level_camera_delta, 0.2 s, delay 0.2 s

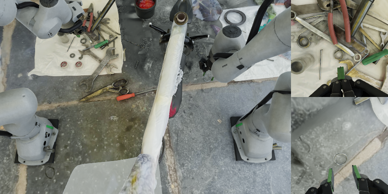R 303 1102 539, -2 100 -4, 83 0 -55, 42. L -354 1053 750, 4 97 23, 99 -1 -11, 0. Camera 1147, -1 93 36, 100 1 0

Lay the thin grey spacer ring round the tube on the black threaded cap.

R500500500500500500499 L501536502501500501500
